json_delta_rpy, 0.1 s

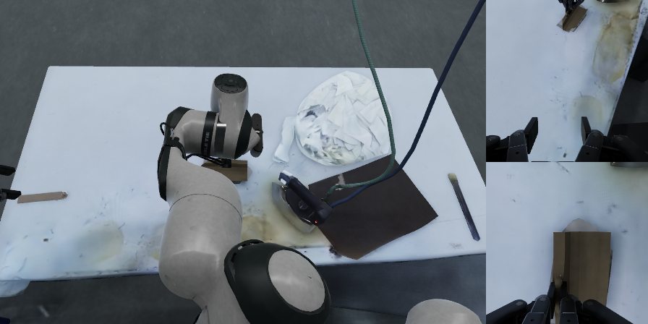R 561 -3 32, 0 1 -100, -100 5 0, 9. L 378 424 302, 19 -43 -88, -91 -42 1, 55. Camera 116 24 877, 46 -8 -89, -6 -100 7

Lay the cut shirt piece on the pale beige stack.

{"right": {"rotation": {"roll": -0.1, "pitch": -0.2, "yaw": -0.2}, "grip": 0.00}}
